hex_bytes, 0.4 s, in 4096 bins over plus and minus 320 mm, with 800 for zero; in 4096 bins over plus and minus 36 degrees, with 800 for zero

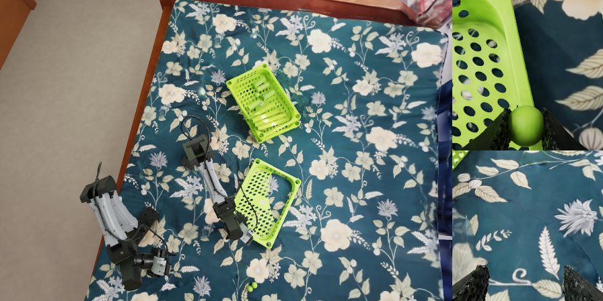R -224 1111 -150, 76 64 -12, -14 -1 -99, 55. L 76 1180 -29, 42 83 -37, -67 1 -74, 24. Camera 1265, 0 96 29, 100 0 0

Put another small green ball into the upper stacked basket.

8008008008008008006917966DF7468A07AA714C92
